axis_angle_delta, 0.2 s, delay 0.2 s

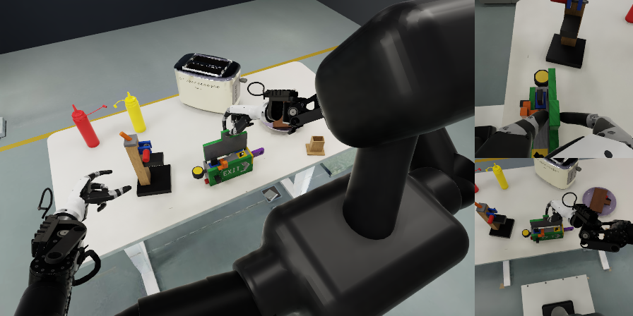R 485 0 180, 9 74 -67, 100 -9 3, 10, tips -21 122 182, -23 158 202, -34 117 152, -55 123 145, -76 129 139. L 437 329 207, 27 -95 -14, 93 30 -23, 90, tips 18 105 167, 18 223 177, 30 145 130, 52 150 125, 74 154 119. Camera -105 274 811, 58 -31 -75, -47 -88 0

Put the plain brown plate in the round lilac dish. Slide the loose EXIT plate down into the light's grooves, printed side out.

right position: -0.1 0.1 -0.8; rotation: -0.90 0.42 0.13 0.2; gripper: 0.0; thumb: 0.0 0.0 0.0; index: 0.0 0.0 0.0
left gripper: 9.5; thumb: 0.0 0.1 0.0; index: 0.0 0.0 0.0; little: 0.0 0.0 0.0
